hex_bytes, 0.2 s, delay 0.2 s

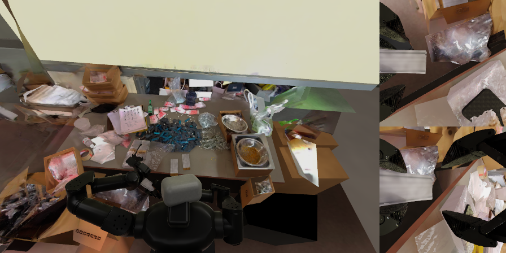R -287 1214 414, -71 51 48, 56 1 83, 57. L -320 1151 441, -20 97 13, 56 0 83, 78. Camera 1261, 2 77 64, 100 -2 0

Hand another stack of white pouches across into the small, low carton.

8928047A07FB7F57FE876800800800800800800291
